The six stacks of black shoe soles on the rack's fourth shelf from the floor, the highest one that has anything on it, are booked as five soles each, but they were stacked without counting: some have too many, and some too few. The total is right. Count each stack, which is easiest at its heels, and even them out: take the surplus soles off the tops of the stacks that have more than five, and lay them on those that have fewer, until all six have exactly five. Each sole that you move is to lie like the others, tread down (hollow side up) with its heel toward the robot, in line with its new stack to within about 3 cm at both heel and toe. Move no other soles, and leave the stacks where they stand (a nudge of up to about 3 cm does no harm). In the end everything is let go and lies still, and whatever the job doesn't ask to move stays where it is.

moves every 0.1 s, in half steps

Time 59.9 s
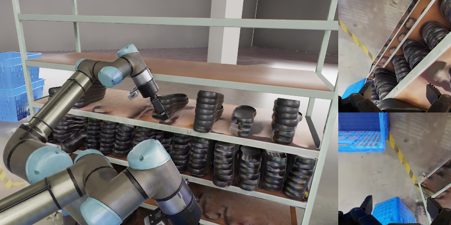C519 R529631371549587510477501597087 L500594507549587509482500598088

R505496506501498498500 L488498505
R509494511501496496500 L474496509
R518486522502492494500 L453490517499502502500
R525484528502490492500 L442486520
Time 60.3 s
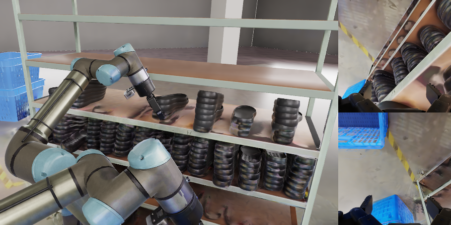C519 R531629373550586512475501597087 L495593509548587508483500599088

R534474539503488490500 L427484528501500504500
R540470547505486489500 L418484530
R551462561506484487500 L408482535501494504500
R557458567506482485500 L402480535499492502500
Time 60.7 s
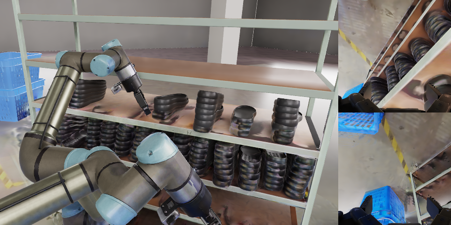C519 R539624382555581519466500594087 L480591514546589509481500598088

R564450578507480483500 L396480540499486502500
R569446583507478483500 L391480543498484499500
R574440593510478482500 L388480546498480499500
R578438596510478482500 L384478547499480498500
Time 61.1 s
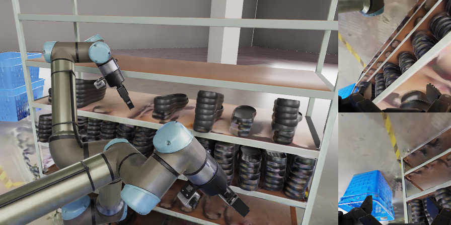C519 R551614397560574531454500589087 L460587522544589513471501596088

R580436603512476481500 L381478550502476494500
R584434604512474481500 L378478551502474492500
R585432607514474481500 L375476555504472487500
R588432605514476481500 L373476554505470485500
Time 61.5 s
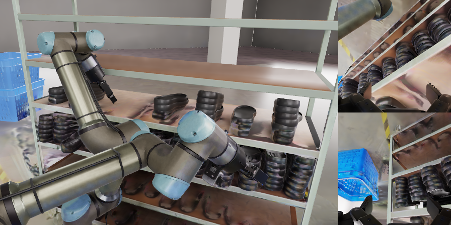C519 R566602416562563546441500580087 L438583531547586521456502590088

R587432607516476482500 L369474555510470480500
R587432607516474482500 L369474553515468479500
R586432605516474482500 L371474553520468475500
R586434603516476482500 L375474555523466473500
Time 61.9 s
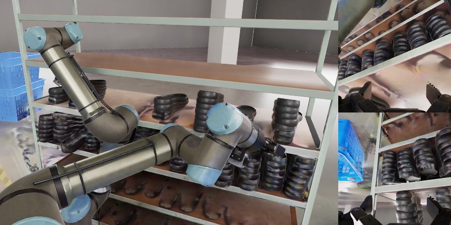C519 R582590436560551562429499570087 L415579541553576539439502579088

R583436600518478482500 L381474556524468474500
R581438599519478485500 L387472558526466474500
R574442593519478485500 L397474557530466476500
R574444589517478486500 L404474557530466476500
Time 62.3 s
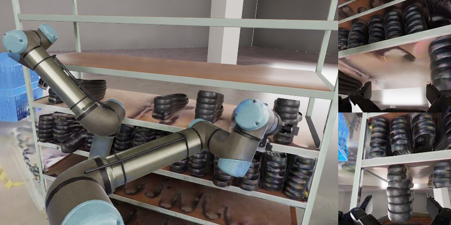C519 R596579454555537575419499559087 L395574551553558562424500565088

R566450580516480488500 L415478554529468479500
R561452575516480490500 L423478554529468481500
R550462563516484490500 L438482548527470485500
R546466555513486491500 L447482545525472487500
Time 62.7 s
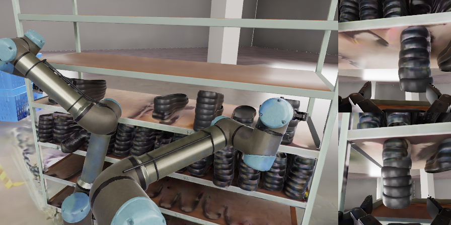C519 R607570467548526584413500549087 L382570561545540580413500549088

R537474542512488493500 L458488536520476489500
R531476534510488495500 L464490531517478491500
R522484523507490496500 L474494524514482494500
R517488520505494497500 L482494518512486495500
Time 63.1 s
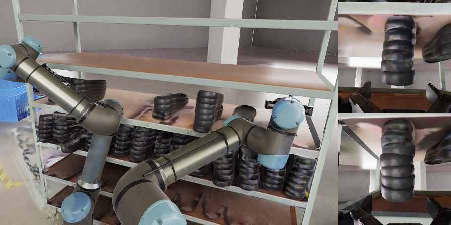C519 R612566473542519589410500543087 L376568566535528589407500537088

R510496509 L491498510507492498500
R505498504 L497498503
hold
hold
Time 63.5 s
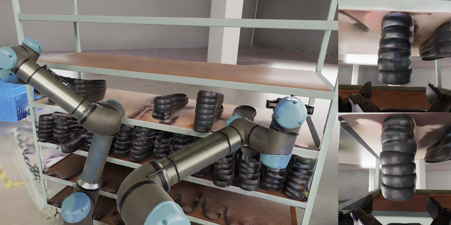C519 R613566474542518589410500543087 L375568567534526590406500535088

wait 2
L504502507
L509502513
L518506530500496500500
L523508540
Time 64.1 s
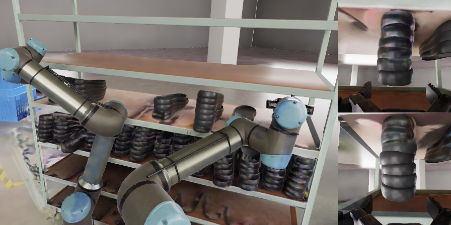C519 R613566474542518589409500543087 L377569570532526591406500533088

L527514556500494500500
L528516560
L527518564
L525518564
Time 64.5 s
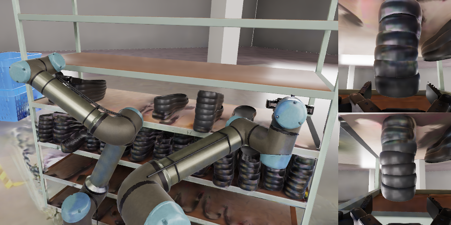C519 R613566474542518589409500543087 L381572581530527592405499531088

L522518561
L521516554
L515512540
L510508528
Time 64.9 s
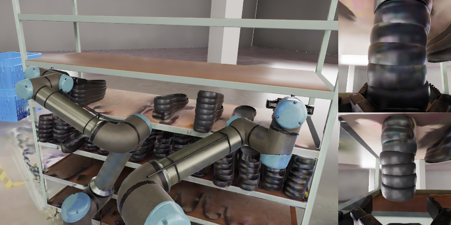C519 R613566474542518589410500543087 L384574590530526592405499531088

L504504514
L502504507
hold
hold
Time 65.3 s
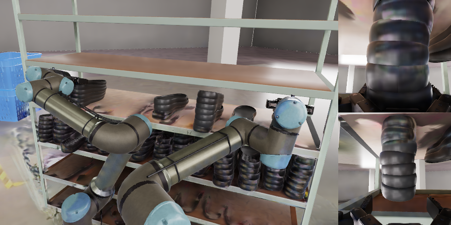C519 R613566474542518589410500543087 L385574591530526592405499531088

hold
hold
L500502500498500499460
L500502500498500499460
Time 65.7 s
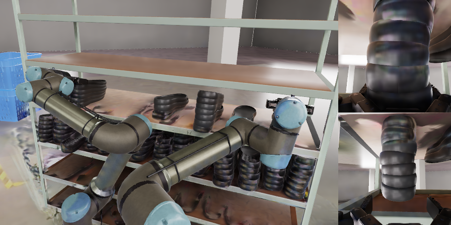C519 R613566474542518589410500543087 L385575591530527591405500531084

L500500500500500500460
L500500500500500500460
L500500500500500500460
L500500500500500500460
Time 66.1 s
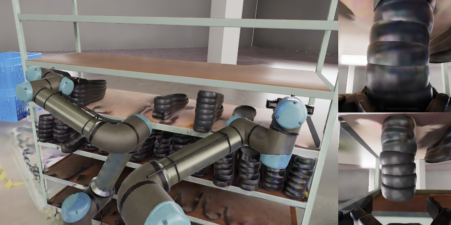C519 R613566474542518589410500543087 L385575591530527591405500532082

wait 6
L500496500502500499490
L501492498505500497490
L499482498509498497490
L501476498511498497490
L494472500514498496490
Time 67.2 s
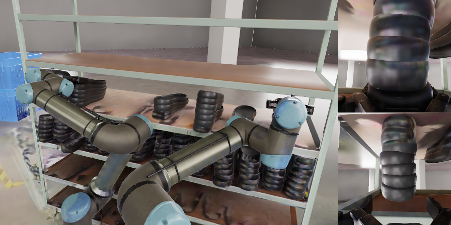C519 R613566474542518589410500543087 L385572591530521593405500531082

L491474502514498496490
L470480510511498497490
L453486517507498498490
L427494528
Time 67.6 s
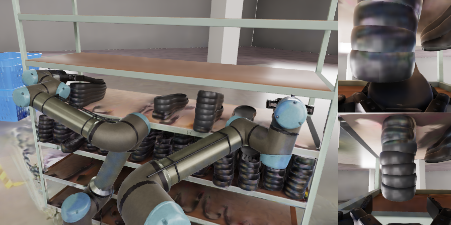C519 R613566474542518589410500543087 L379569593530515594405500530082

L415496533
L403498540
L400498541
L402508542
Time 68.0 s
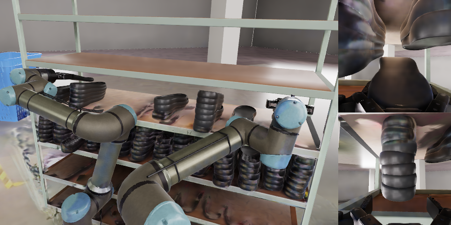C519 R613566474542518589410500543087 L361569600529514594405500530082

L409518540
L430534531
L444540525
L471548514498500501490
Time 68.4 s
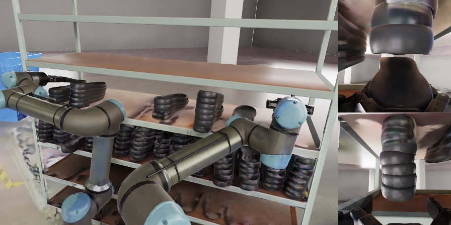C519 R613566474542518589410500543087 L349575606529515594404500530082

L483550507
L499546502
L502542499
L502530499
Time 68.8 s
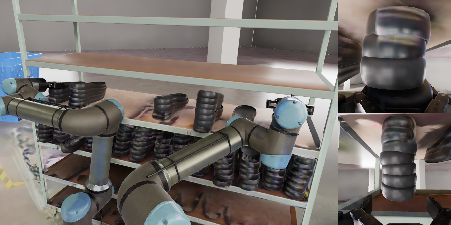C519 R613566474542518589410500543087 L348583607529516594405501530082

L501522498
L500508500
hold
hold
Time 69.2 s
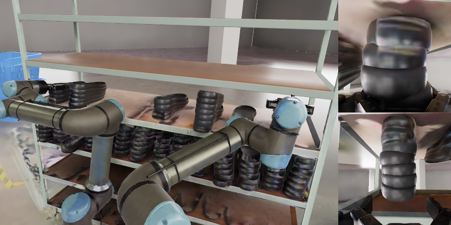C519 R613566474542518589410500543087 L348585606529515594405500530082

hold
hold
L500500500498500501514
L500500500498500501506
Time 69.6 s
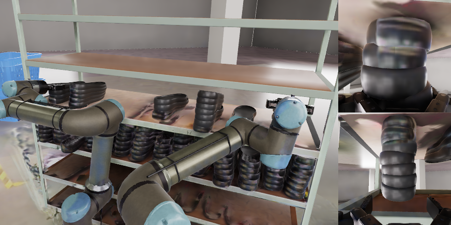C519 R613566474542518589410500543087 L348585606529516594405500530083

L495496488498500501506
L493492475
L487482459498500501500
L487480452495500503500
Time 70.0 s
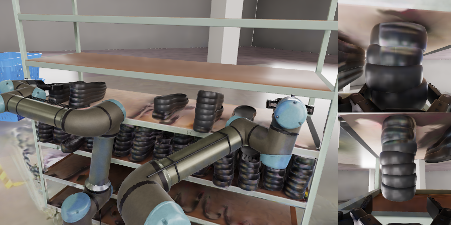C519 R613566474542518589410500543087 L346584602530518594405501530088

L485474445493500504500
L484476441493502504500
L485470439490506505500
L485470437490510505500
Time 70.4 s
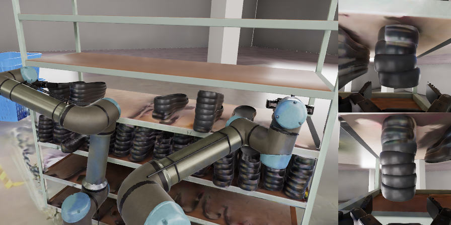C519 R613566474542518589410500543087 L344579591531523592405500532088

L491466439493516504500
L496466438495520503500
L500464444498526499500
L501466446500528500500
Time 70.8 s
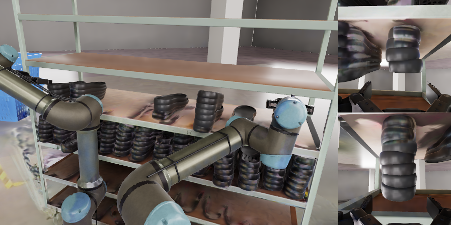C519 R613566474542518589410500543087 L343573581543527586410501544088

L502470457504530499500
L505472462504530499500
L506478473505526497500
L504482478505520497500
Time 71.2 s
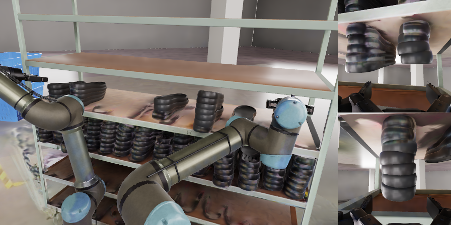C519 R613566474542518589410500543087 L344569574557524578419500559088

L503492490502510499500
L501496496
hold
L502496499
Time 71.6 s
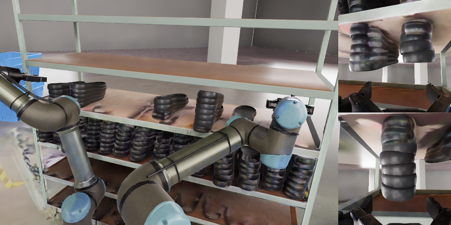C519 R613566474542518589410500543087 L343568574560523577421500561088

L502496499
hold
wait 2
R503502509
R507504519
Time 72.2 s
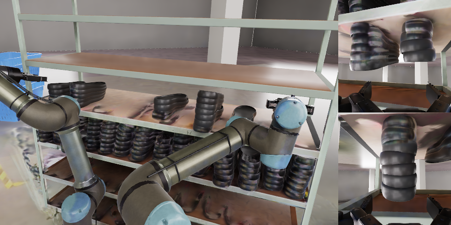C519 R613566475542518589410500543087 L344568573560523577421500562088

R515508542
R520512558
R529514571
R532514574
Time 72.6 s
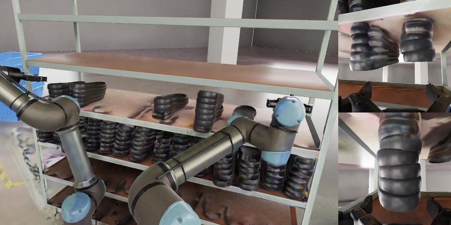C519 R617568485542518589410500543087 L344568573560523577421500562088

R530514574
R529514569
R522512552
R516508538
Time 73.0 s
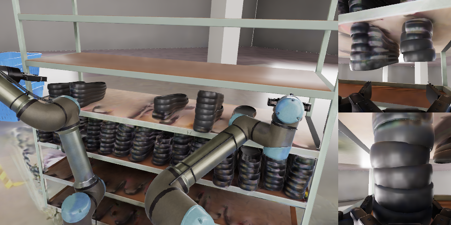C519 R623570495542518589410500543087 L344568573560523577421500561088

R505504518
R501502511
hold
hold
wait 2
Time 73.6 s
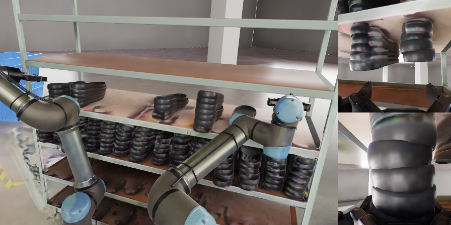C519 R623571497542518589410500543087 L344568573560523577421500561088

hold
hold
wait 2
R500500500500502500460
R500500500500502500460
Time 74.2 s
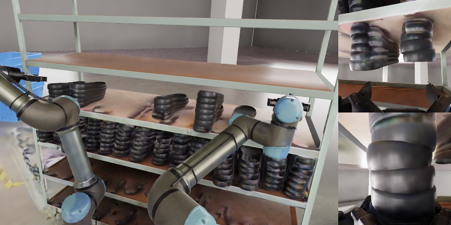C519 R623571498542518589410500543084 L344568573560523577421500561088

R500498500502502501460
R499494498502500499460
R499496498501500498460
R501500498500500500460
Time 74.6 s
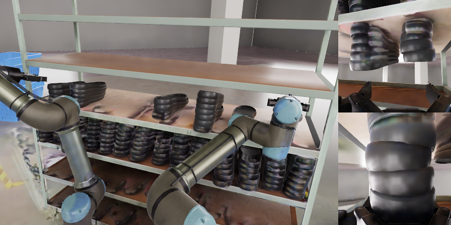C519 R623571498542518589410500543082 L344568573560523577421500561088

hold
R501496498
hold
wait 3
R500498500503500497490
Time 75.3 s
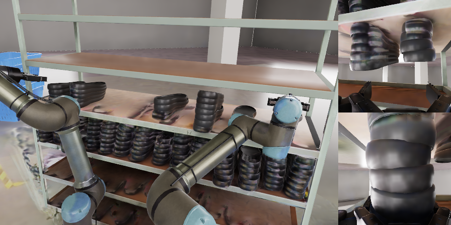C519 R623570497543517589410500543082 L344568573560523577421500561088

R500494500508500494490
R499486496517500493490
R495476488524500490490
R491472481527500487490
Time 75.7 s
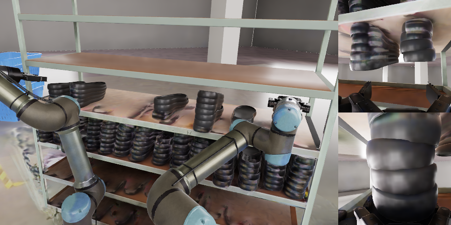C519 R623569496543506590410500543082 L344568573560523577421500561088

R487472475527500487490
R471472477524498488490
R460476480524498490490
R435482493517496493490
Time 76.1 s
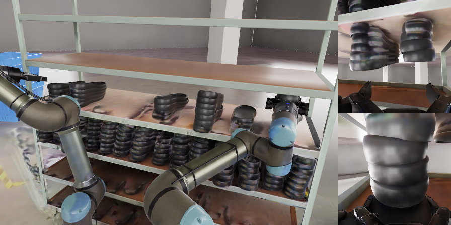C519 R618565492543489590410500543082 L344568573560523577421500561088

R419486505512496495490
R401490525505494497490
R394492533502494499490
R391496549498492499490
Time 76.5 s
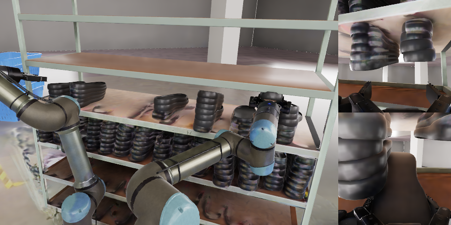C519 R602564497539485591408500540082 L344568573560523577421500561088

R394498556498492501490
R409510559496494501490
R419522555495494503490
R446540542491496503490
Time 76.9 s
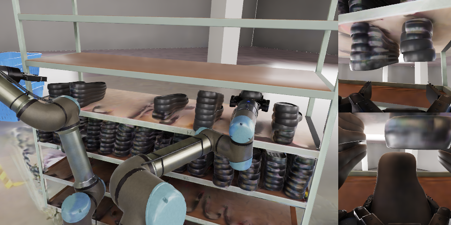C519 R586568506536489593407500536082 L344568573560523577421500561088

R461550534488496505490
R484560520488498505490
R489562516489500503490
R498558508489500503490
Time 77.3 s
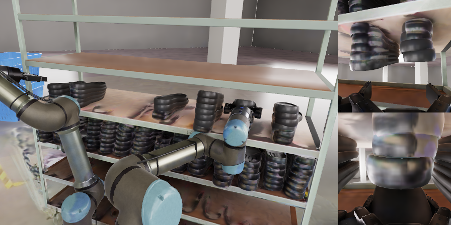C519 R583579510535497593407500535082 L344568573560523577421500561088

R498554506489500503490
R499538504493498504490
R498528499495500503490
R498512499
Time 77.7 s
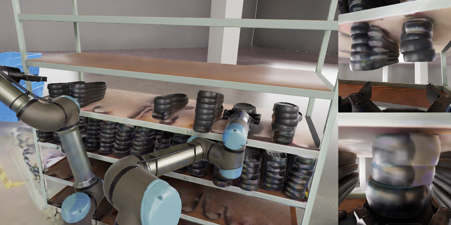C519 R583586511535502594406500535082 L344568573560523577421500561088

R498506499
R498496501
R498496501
R498496501
R498496501
R498498501
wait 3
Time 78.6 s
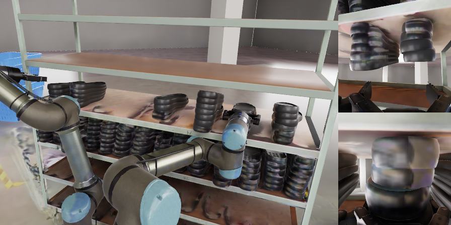C519 R583586511535502594406500535081 L344568573560523577421500561088

R500500500500500500514
R500500500500500500506
R500500500500500500506
hold
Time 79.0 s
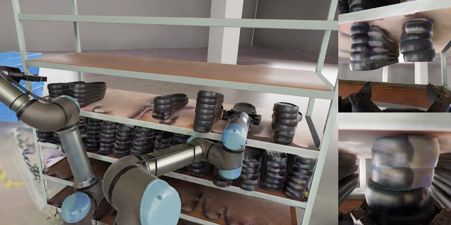C519 R583586511535502594406500535087 L344568573560523577421500561088

hold
hold
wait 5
R494498486
R488494469
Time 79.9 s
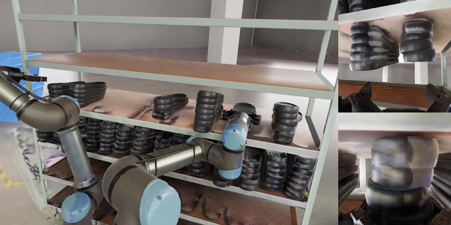C519 R582586510535502594406500535087 L344568573560523577421500561088

R479486444
R477482430498500501500
R489478419
R506476416495502503500
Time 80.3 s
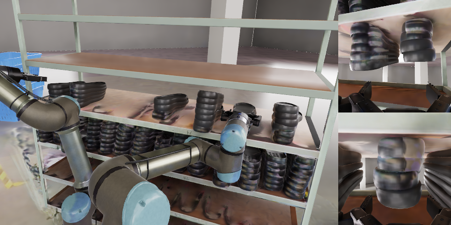C519 R579582498535504594406499535087 L344568573560523577421500561088

R535474419493504502500
R548474423491504502500
R571472431491504502500
R582476437493504504500
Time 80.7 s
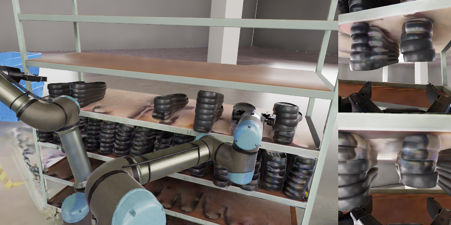C519 R588577484537509592407500537087 L344568573560523577421500561088

R591480448493506504500
R591482452491506503500
R587484461491506503500
R581484466493504504500
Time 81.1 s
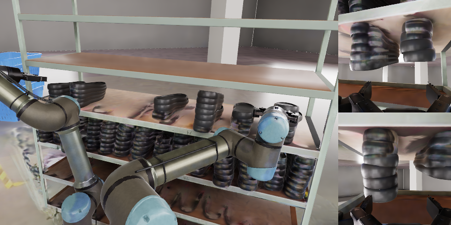C519 R604573476540514590409500540087 L344568573560523577421500561088

R564490475495504503500
R554494479495502503500
R531500488
R514502494
